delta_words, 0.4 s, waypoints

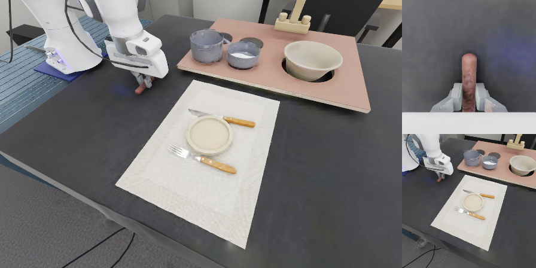R -208 372 497, 0 100 0, -92 0 39, 19. Camera 389, -2 81 59, 100 2 0

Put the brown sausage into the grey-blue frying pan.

R right 46 up 142 away 12 cw 16 tipleft 1 close 19
